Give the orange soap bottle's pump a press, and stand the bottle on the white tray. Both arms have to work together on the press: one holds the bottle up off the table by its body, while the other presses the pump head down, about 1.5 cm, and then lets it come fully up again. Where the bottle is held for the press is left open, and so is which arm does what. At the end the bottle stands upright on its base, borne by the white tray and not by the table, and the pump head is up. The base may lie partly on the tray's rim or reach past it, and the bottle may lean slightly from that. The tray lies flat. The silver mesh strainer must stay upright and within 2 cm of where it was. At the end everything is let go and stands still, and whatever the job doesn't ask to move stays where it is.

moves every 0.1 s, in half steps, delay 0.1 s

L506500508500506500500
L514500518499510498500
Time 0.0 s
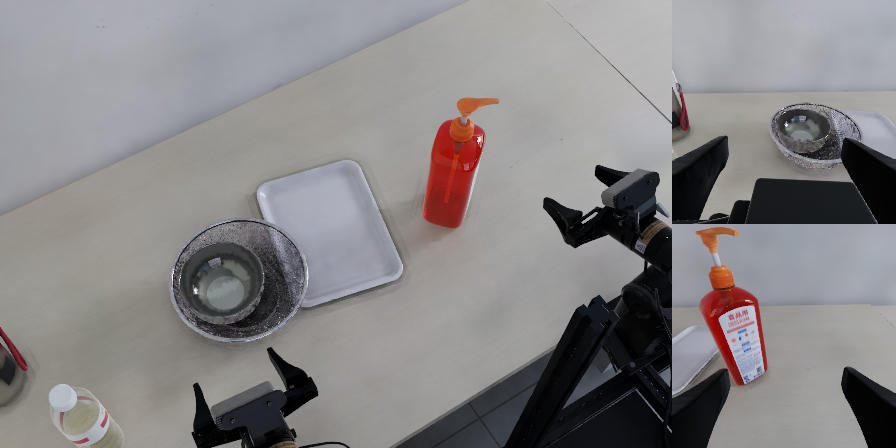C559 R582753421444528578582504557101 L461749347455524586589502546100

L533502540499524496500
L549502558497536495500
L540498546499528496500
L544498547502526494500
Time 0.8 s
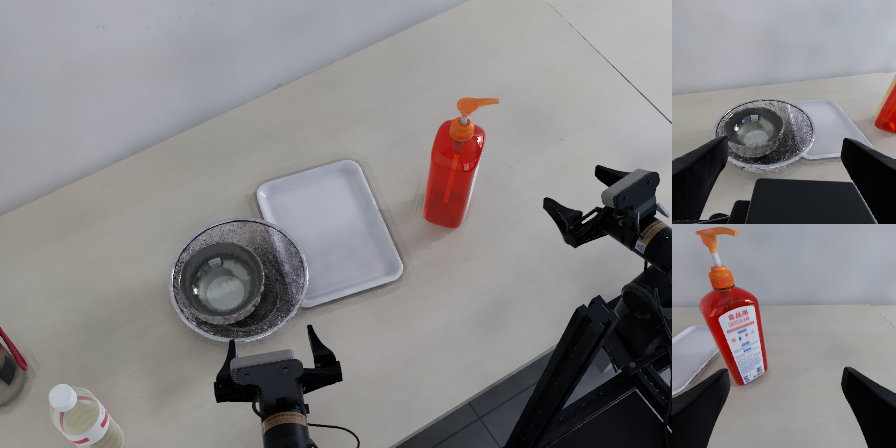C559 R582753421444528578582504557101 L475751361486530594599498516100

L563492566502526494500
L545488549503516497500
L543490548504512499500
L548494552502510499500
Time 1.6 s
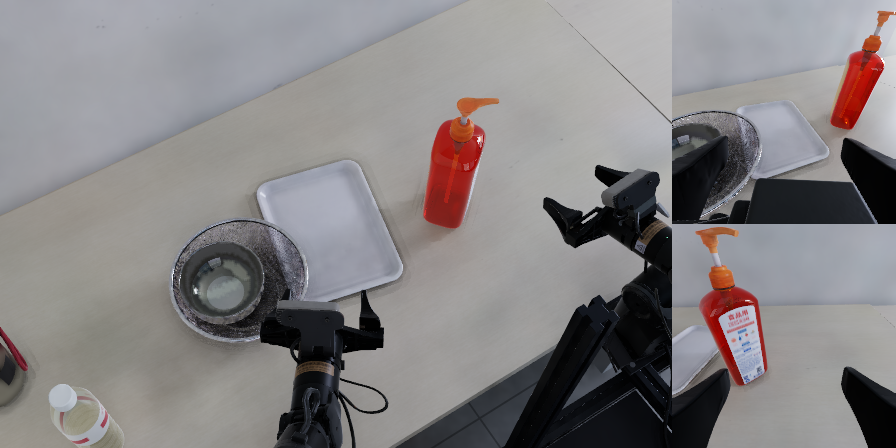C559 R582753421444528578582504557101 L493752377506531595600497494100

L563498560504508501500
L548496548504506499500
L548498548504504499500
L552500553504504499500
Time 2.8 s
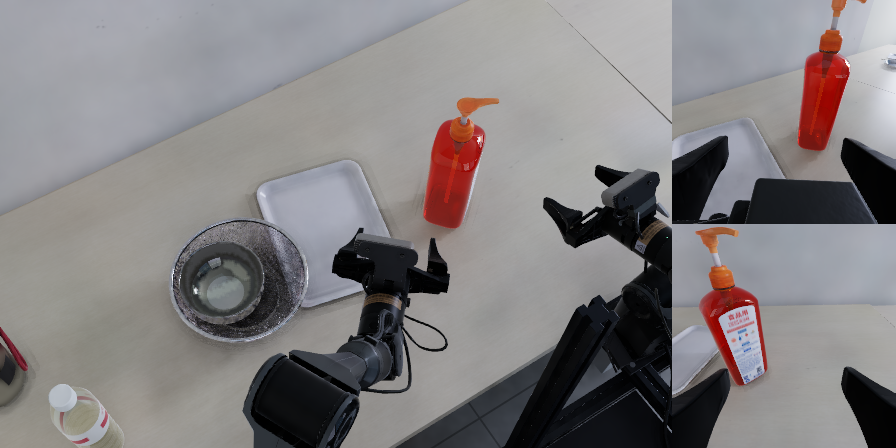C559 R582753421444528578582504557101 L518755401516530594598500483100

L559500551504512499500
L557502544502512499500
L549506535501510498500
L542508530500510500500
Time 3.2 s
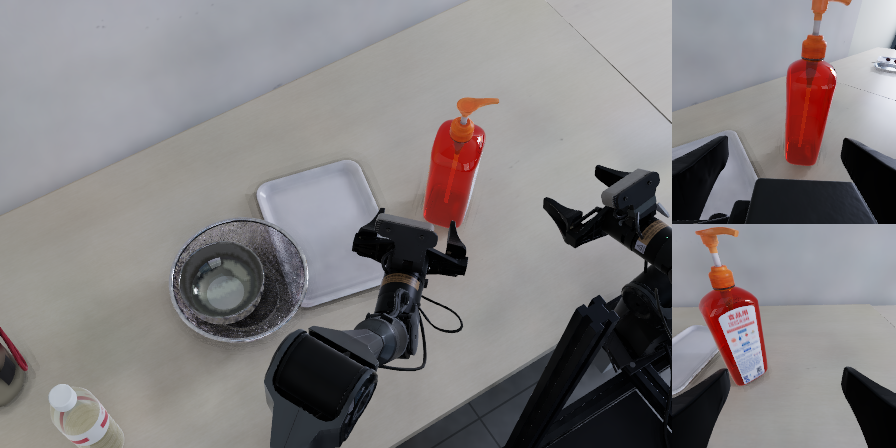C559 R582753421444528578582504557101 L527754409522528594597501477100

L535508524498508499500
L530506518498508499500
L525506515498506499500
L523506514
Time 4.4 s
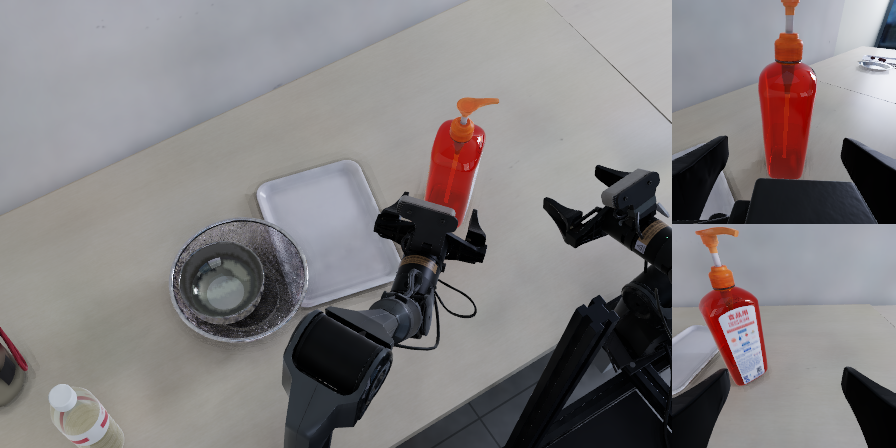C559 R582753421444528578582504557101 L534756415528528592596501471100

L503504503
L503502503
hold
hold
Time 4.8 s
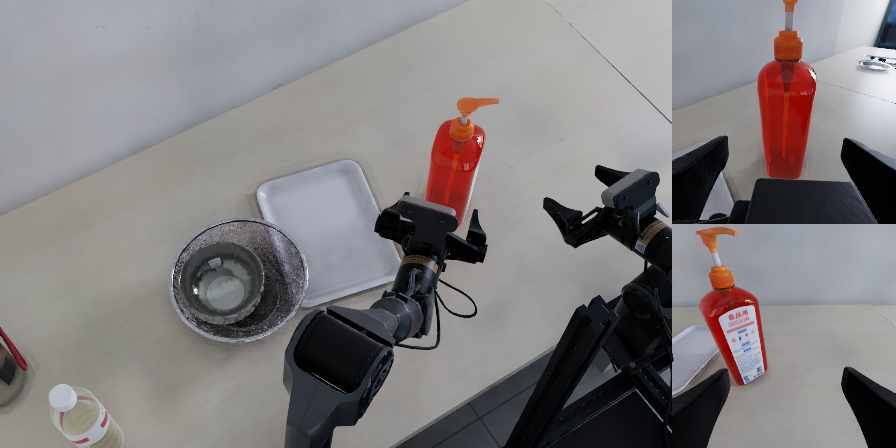C559 R582753421444528578582504557101 L535756415528528592596501471100

hold
hold
R493488502499498498460 L506502518
R487476503495496495460 L513504537
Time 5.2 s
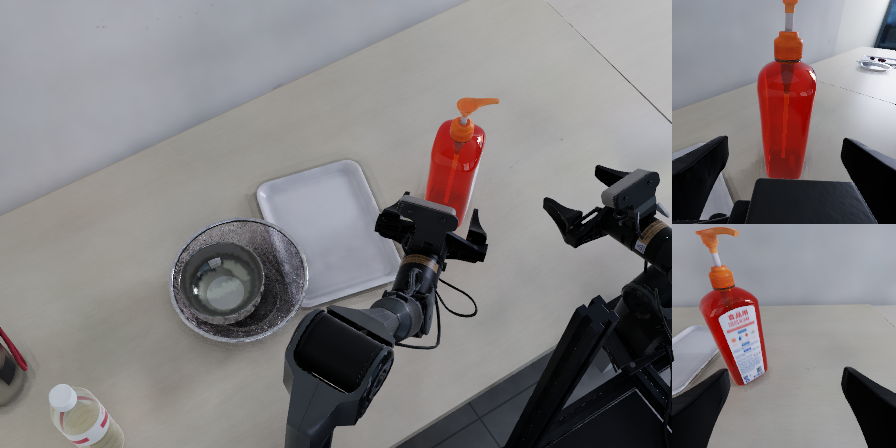C559 R582753421444528578582504557087 L535756416528528592596501470100

R473452509494492492474 L520506559
R460434512492488490493 L522510574499502502500
R459436514492488490500 L519510569
R456434518492488490500 L519510563499504502500
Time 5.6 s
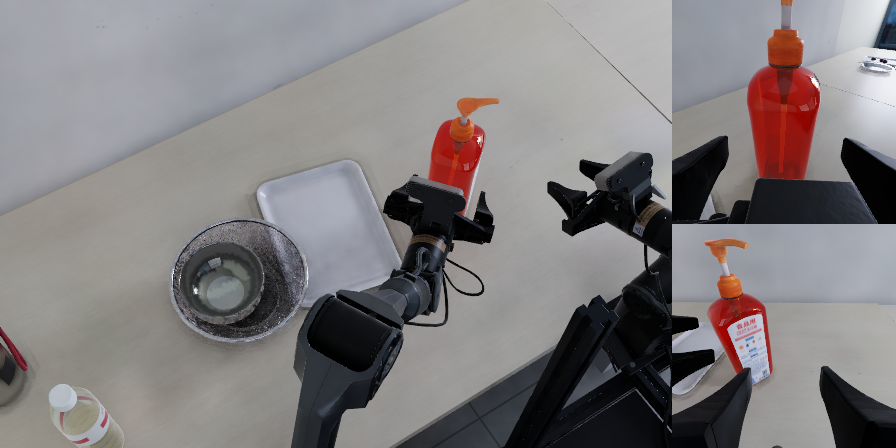C559 R577744423442535574579503561061 L539758427529528592595501470100

R454436519490490489500 L518508558
R454440519490490489500 L517508554
R454438517490490489500 L515506545
R454436517491490487500 L511506538
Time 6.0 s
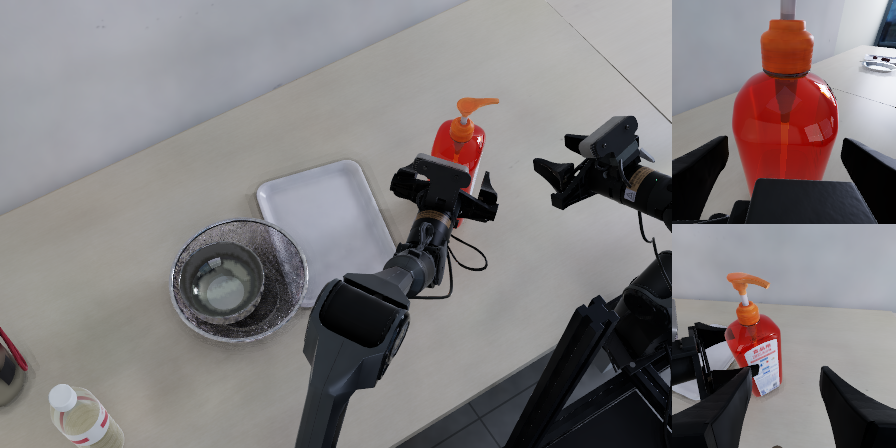C559 R570735425440541568576503565061 L541759435530528591595501469100

R456438518491490487500 L510504532
R456436518491490487500 L505502520
R452436516489490485500 L502500509
R455440515489490487500 L499498504
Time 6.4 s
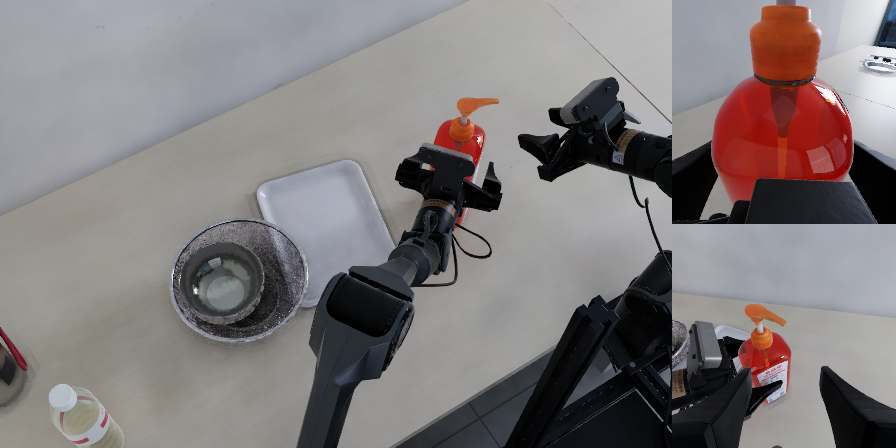C559 R563724428439549563572502569061 L543760440530529591595500468100

R457442516489490487500 L498498501500502500460
R461446515491490485500 L498496501500502500460
R463450513493492488500 L498496501500500500468
R470460511494494490500 L500498500500500500482
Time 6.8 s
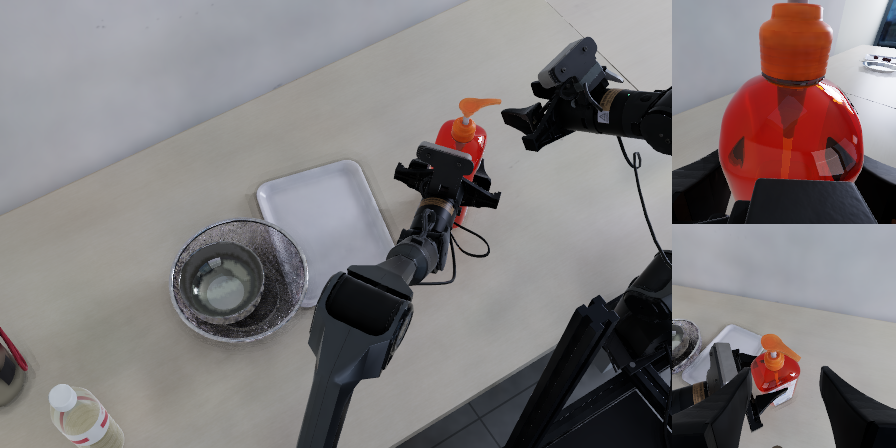C559 R555713431440557556568501573061 L543760440530529591595500468069

R475468508494494492500 L501498498501500502485
R480476505496494493500 L501498498501500502486
R482480504497496495500 L500498500501500502486
R486482505497496495500
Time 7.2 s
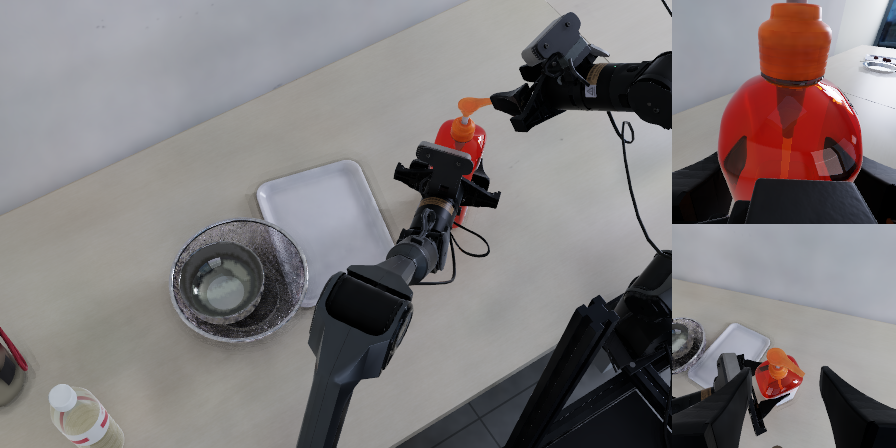C559 R551709432441561553567500575061 L543760440531529591595500468068

R486482505
R489484503
R489486503499496496500
R489486503
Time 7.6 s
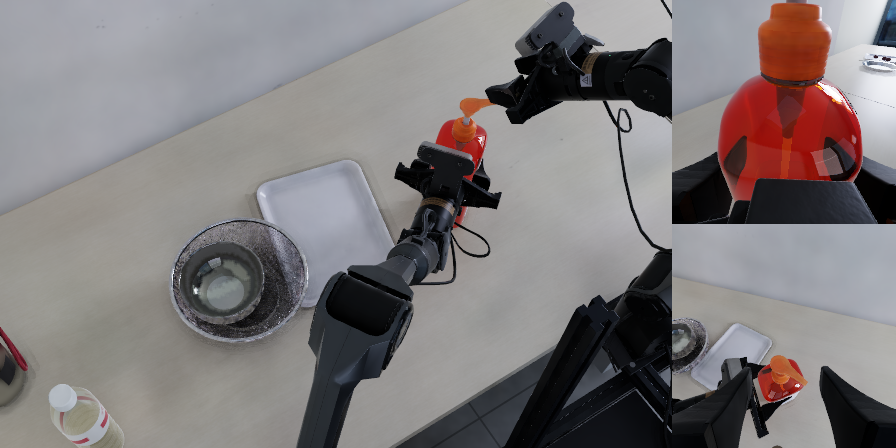C559 R549706433441562551566500575061 L543760440531529591595501468068

R491490504
R494494500
R498498501
hold
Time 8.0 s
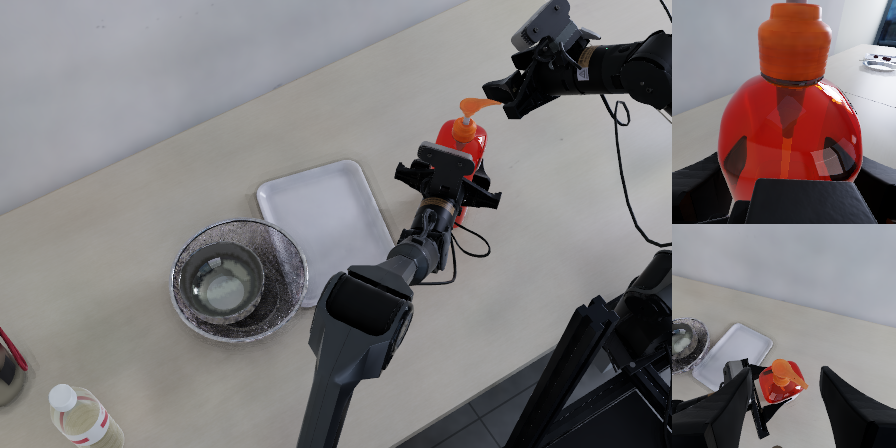C559 R548705433441563551565500576061 L543760440531529591595501468068

hold
hold
hold
hold
hold
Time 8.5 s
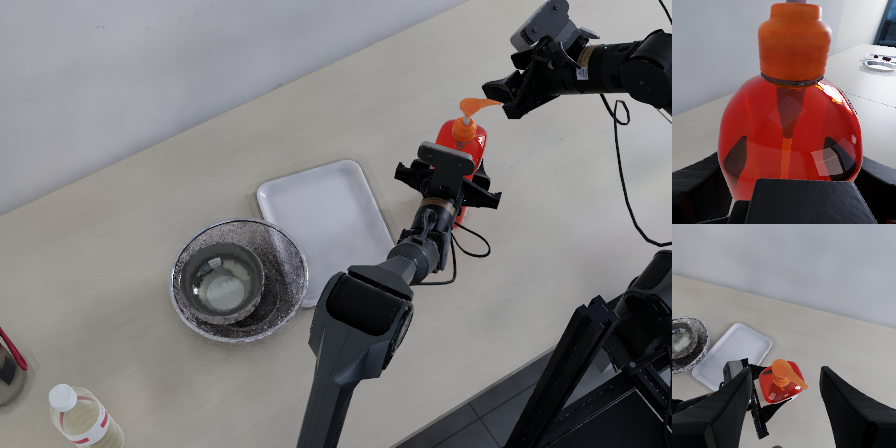C559 R548705433441563551565499576061 L543760440530529591595501468068

hold
L500488500
L500476500
L500456500
L500434500
L501422502
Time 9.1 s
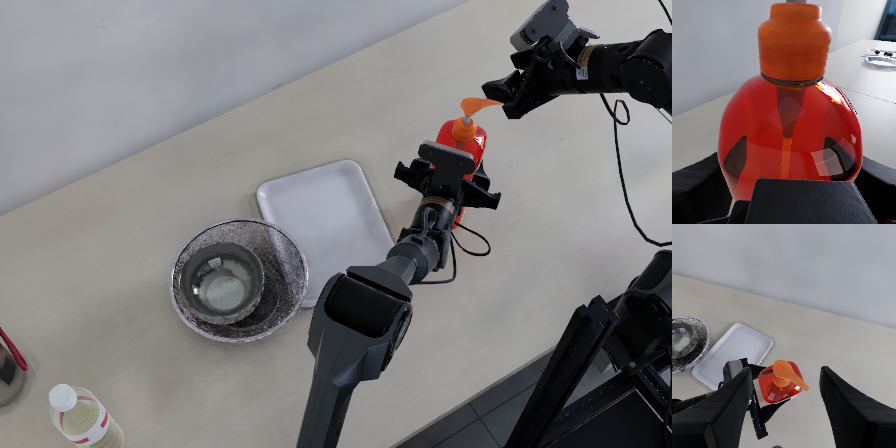C559 R548705433441563550565499576061 L543760439530533589594503467068

L503410505506500491490
L502412509511498490490
L503416511516498488490
L501422513518496488490
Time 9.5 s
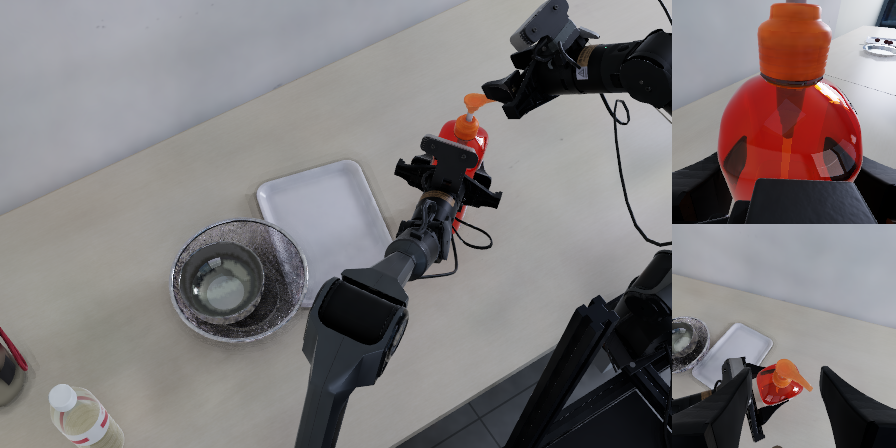C559 R548705433441563550565499576061 L543758438530538588594503466068

L501428513516496488490
L501430513516496488490
L503428513518498488490
L503436511515498489490
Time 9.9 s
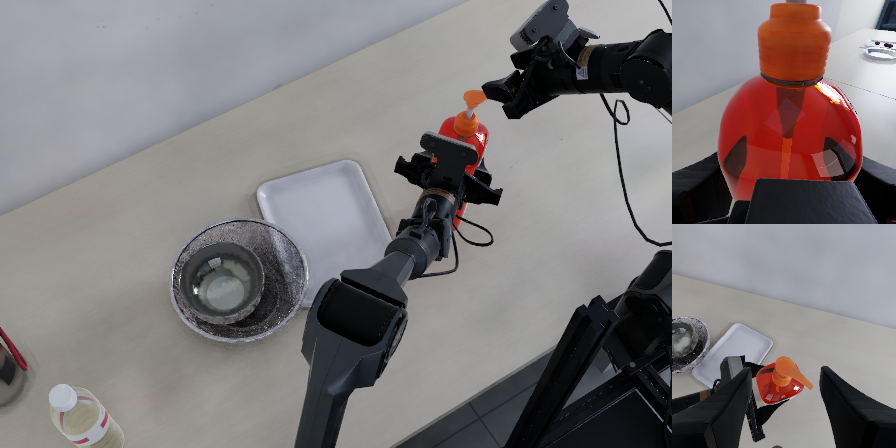C559 R548705433441563550565499576061 L543756439530536588594503467068

L500454508510498492490
L501476504507500498490
L500496500
L500506500
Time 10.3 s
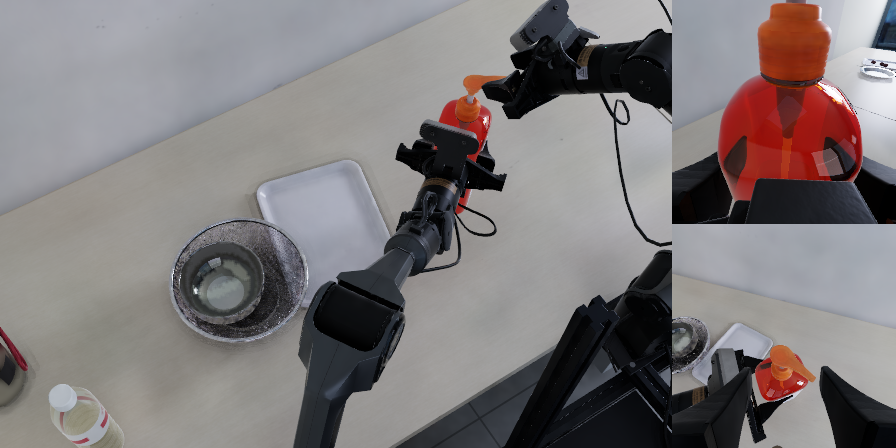C559 R548705433441563550565499576061 L543748440531530590595501468068

L500506500
L500506500
L500508500
L500506500
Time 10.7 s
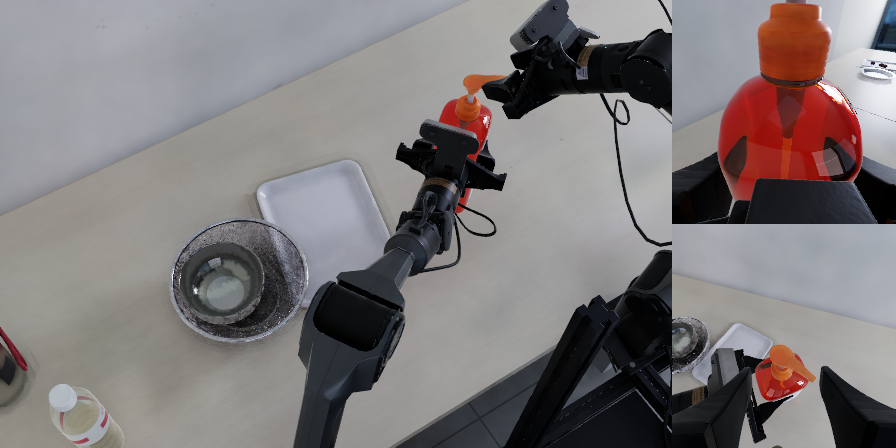C559 R548705433441563550565499576061 L543748440531529590595501467068

L501506498
L500506500
L500506500
L500506500
R490500506498500499460 L500506500
R480500511498500499460 L500504500
R465504522498500499460 L500504500
R455508530500500500473
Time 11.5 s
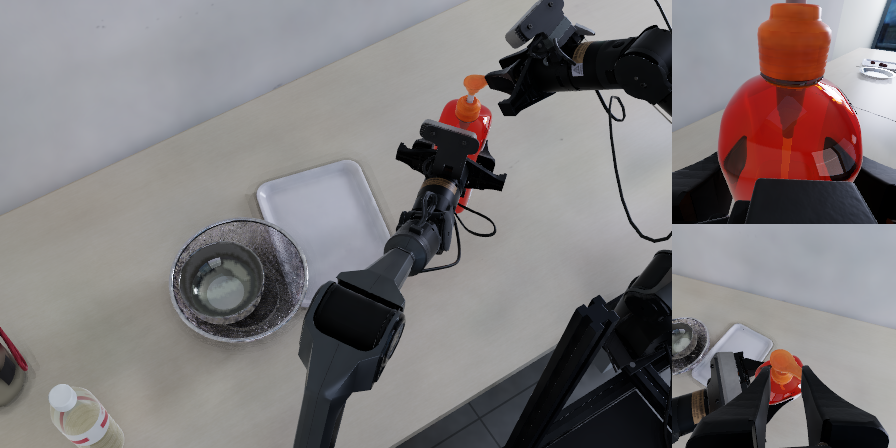C559 R546705435442564550564499577021 L543748440531529590595501467068

R458522526501502502488
R467534522
R483544516
R493552511
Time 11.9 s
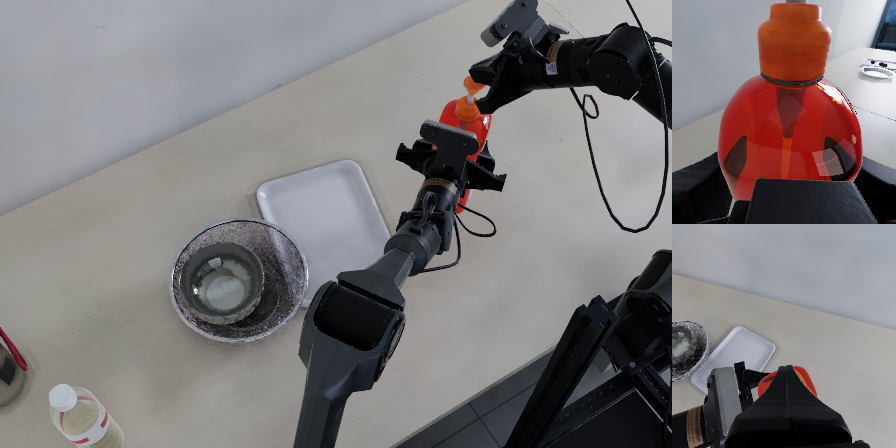C559 R540710438441564549564500577000 L543748440531530590595501467068

R496538507
R499530504
R502530501 L502490499
R504532501 L502486501
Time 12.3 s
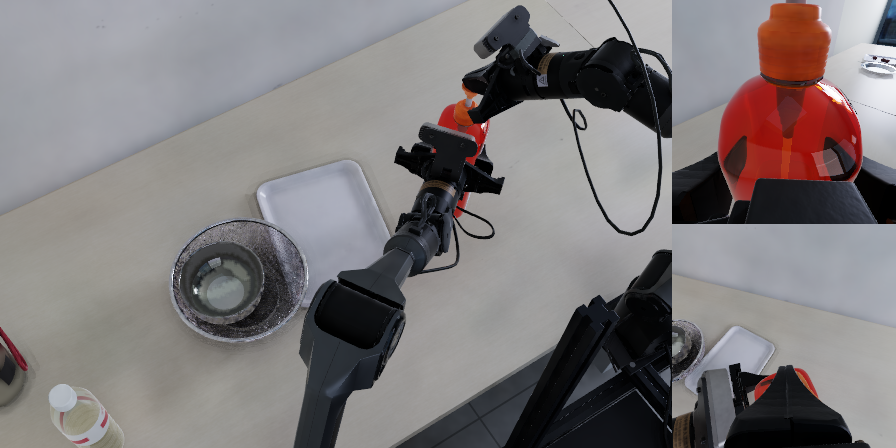C559 R539715439440563550564500576000 L543751440530532590595501468068

R504534499 L502484501
R506538500 L504482501
R506542500497500495500 L501480502
R507544498496500493500 L502482501
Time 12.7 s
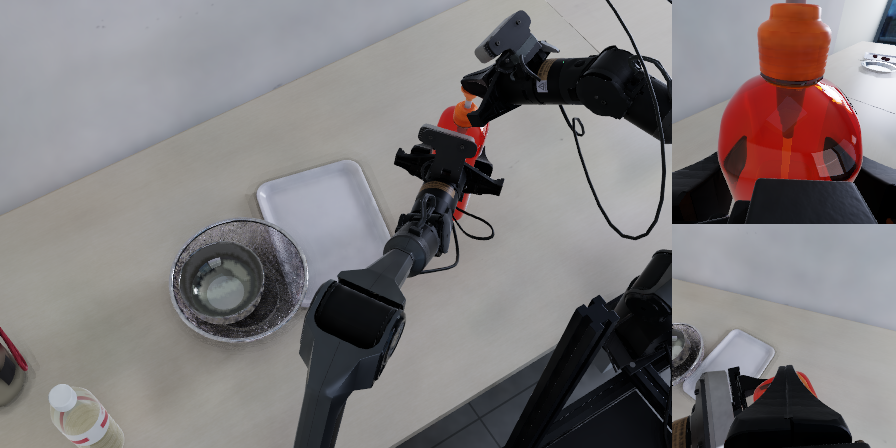C559 R538716439439561551564500576000 L543752440530533589595501468068

R507546498496500493500 L502482501
R507544496494500492500 L502482501
R507542496494500492500 L501484502
R507540496494500490500 L502486501
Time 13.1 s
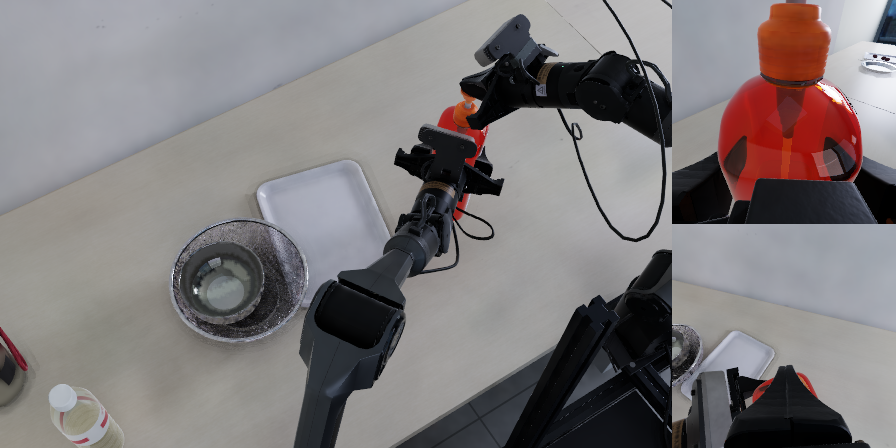C559 R538717439438559552564500576000 L543752440530533589595501468068

R509540496494500490500 L502486501
R509540496492500490500 L501486502
R510540494492500490500 L501488502
R507536496494500490500 L501488502
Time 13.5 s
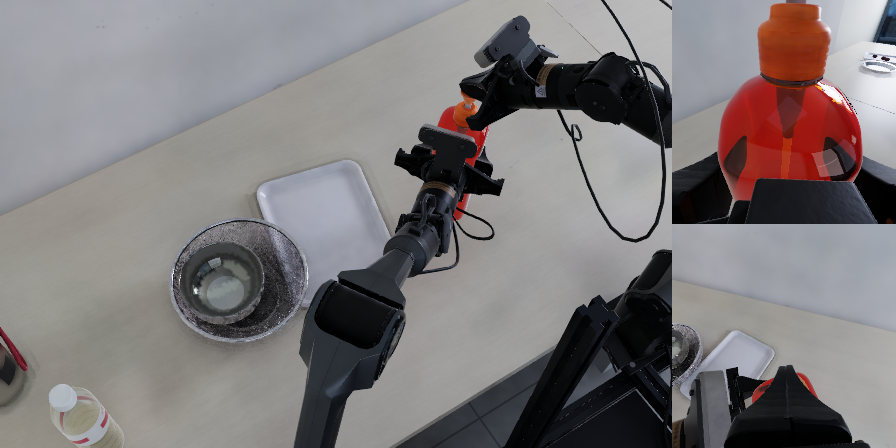C559 R538718439439560551564500577000 L543752440531533589595501467068

R507528496494500492500 L499488502
R505520497495500495500 L499488502
R505516497495500495500 L499490504
R504514499 L497490503
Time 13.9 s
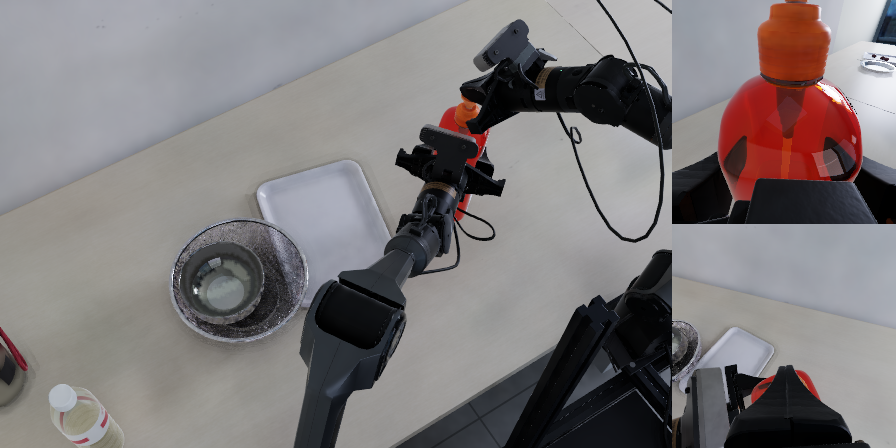C559 R539720439439561551564500577000 L543752440531533589594501467068

R502514499 L498490501
R502514499 L499490502
R502512499 L499492502
R502512499 L498492501
R502512499 L499492502
R504512499 L499492502
R502512499 L499492502
R502512499 L499492502
R502512499 L499494502
R502512499 L499494502
R502512499 L499494502
R502512499 L499494502
R502512499 L499494502
R502512499 L499494502
R502512499 L499494502
R502512499 L499494502
R502512499 L499496502
R502512499
R503512497
R503512497
R503514497
R502504499
R502494499
R503468497
R503442497 L499504498
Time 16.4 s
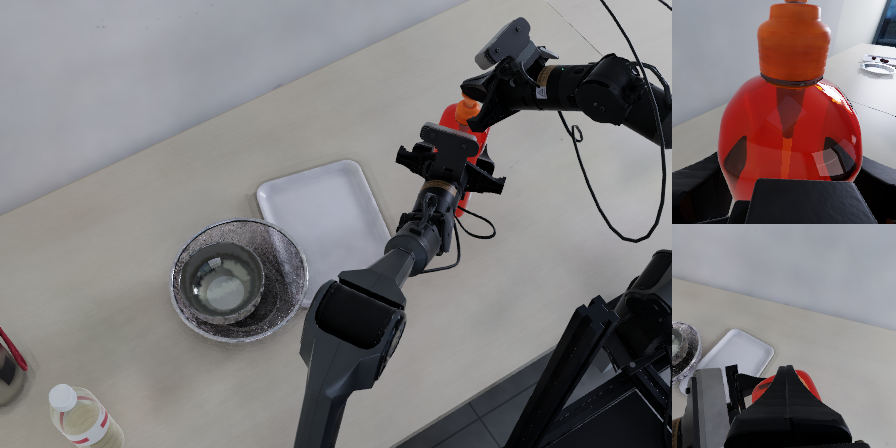C559 R539717439439560551564500577000 L543749441531530590594502467068

R505424497 L499514496
R502412499 L497524495492500500490
R502422501 L499530496490500499490
R501412502503502503540 L484534492489500501490
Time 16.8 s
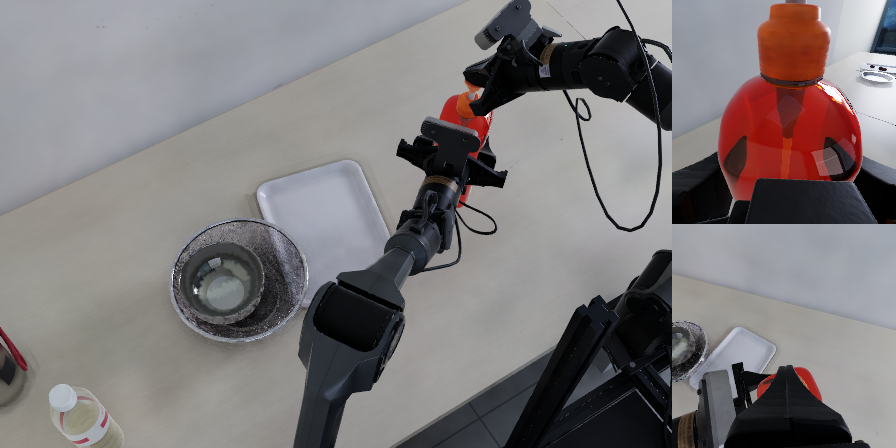C559 R539710438442565548564500577000 L543745441531526591595502467068

R501398504507502506540 L470538488489500501490
R498408506508502510540 L445542480489500503490
R498422506511502513540 L424556474484502506490
R496436507512502516540 L423572472480502507490
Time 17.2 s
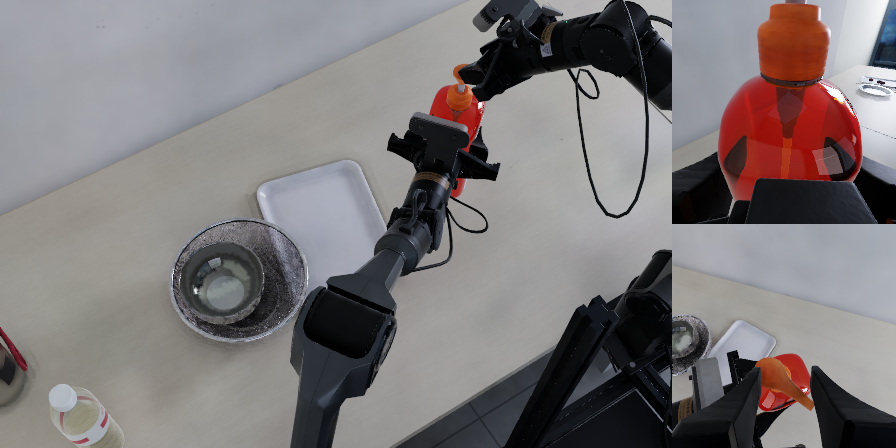C559 R539704438446571545564500577052 L538739440531521593595500468068

R496442507514502516540 L421578471479502509490
R494440507514502518524 L419578471479502509490
R494438507514502518509 L417576468480502507490
R496444507514500516500 L415574468480502507490
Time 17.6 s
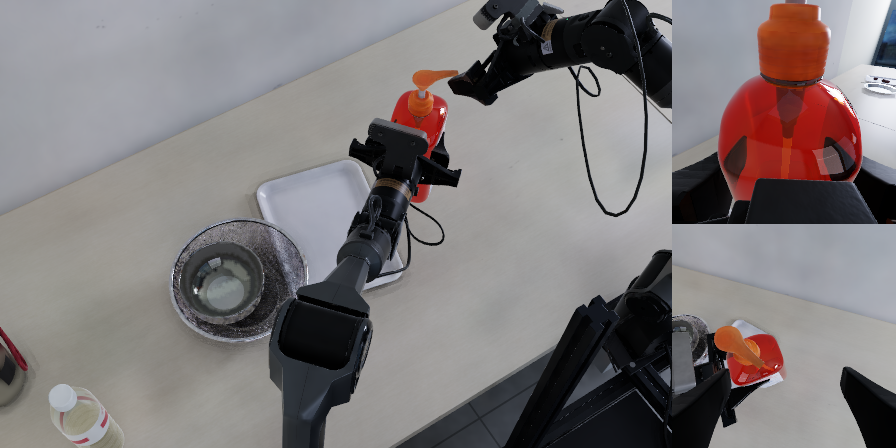C559 R539702438445569546564500577099 L522739437531521593595501468068

R497458505511500513500 L411574469478500507490
R499474502506500508500 L411574469478498507490
R500488500 L409576468478498505490
L411580470478498505490
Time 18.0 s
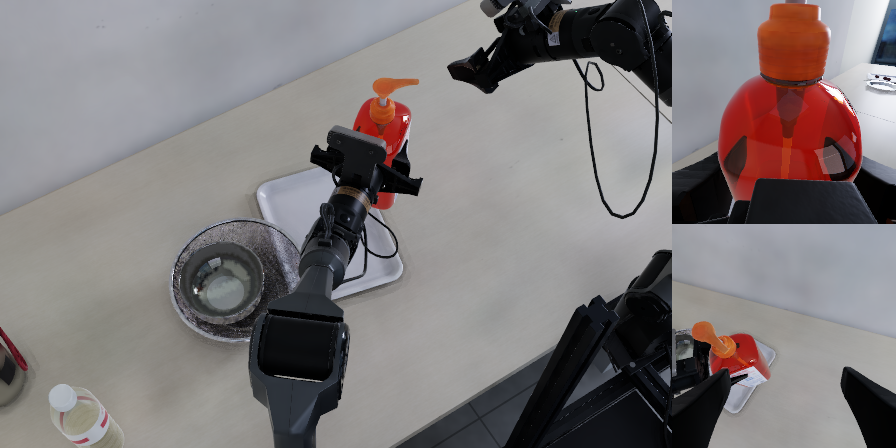C559 R539697439441564549564500577099 L508739433532520593594502467068

L418582472479498503490
L438580478477496502490
L455590482477496502490
L467598485477494502490
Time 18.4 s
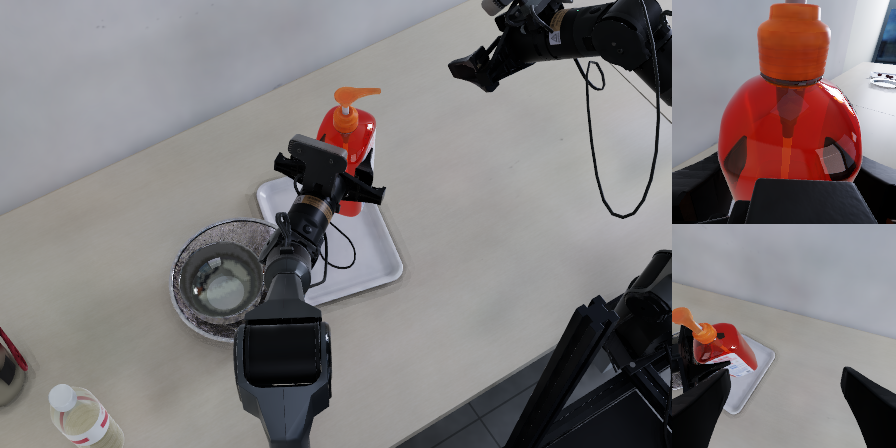C559 R539697439441564550564500576099 L498740431533520592594503466068

L471602484479494501490
L472608487477494502490
L474608489475494502490
L475606492474492504490
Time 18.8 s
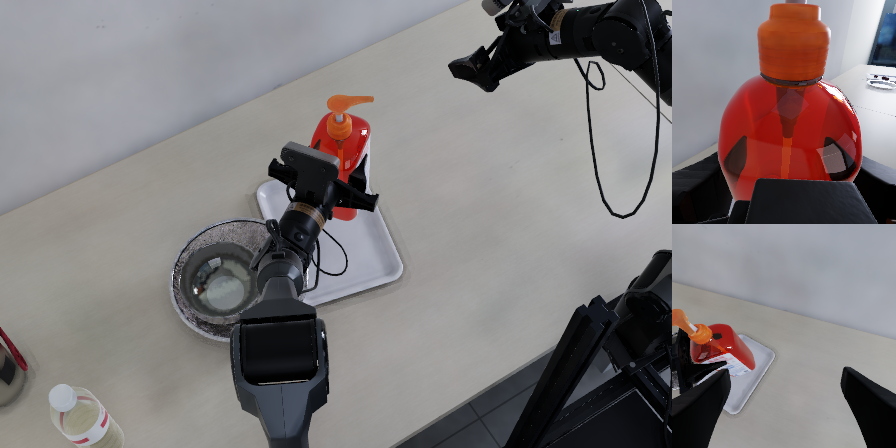C559 R539697439441564550564500577099 L496742429534519592594502465068

L479604493474492504490
L484606492474492504490
L484606492475492502490
L484606492475492502490
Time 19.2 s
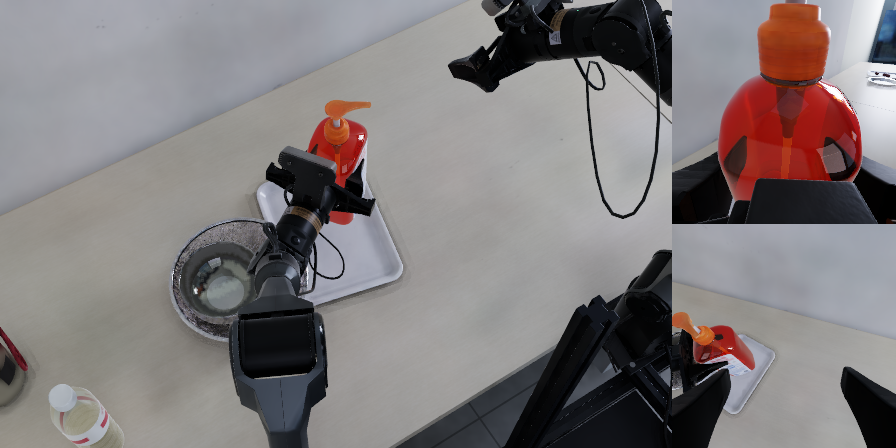C559 R539697439441564549564500577099 L496745429534519592593503464068

L484598492475492502490
L482592491475492502490
L482588491475490502490
L482588491475490502490
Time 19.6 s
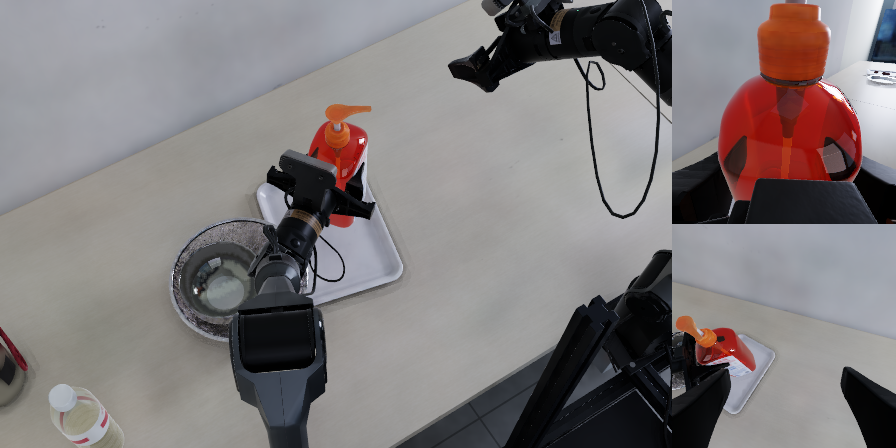C559 R539697439441564549564500577099 L496746430535519592593503464068

L484588490475492502490
L484588490475492502490
L486576490477492500490
L487552495483494502490
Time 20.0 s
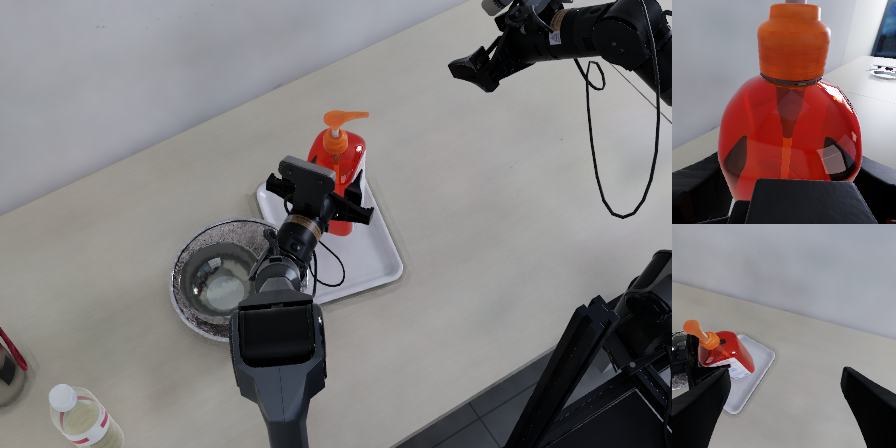C559 R539697439441564549564500577099 L495753429533524591594501466068

L492524498491496502490
hold
L500496500
L502494501
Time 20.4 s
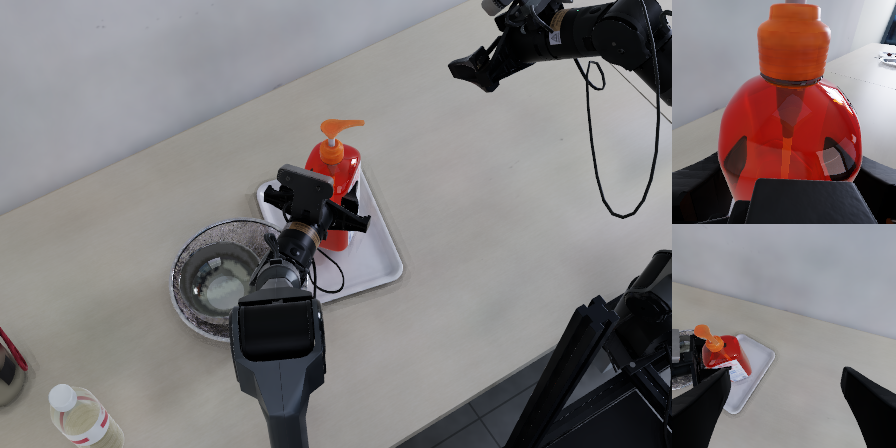C559 R539697439441564549564500577099 L493758428531530590595500468068

L502496501
L502496501
L500496500
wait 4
L500502500
L500506500
L500508500
L502512501
L502512501
L502512499
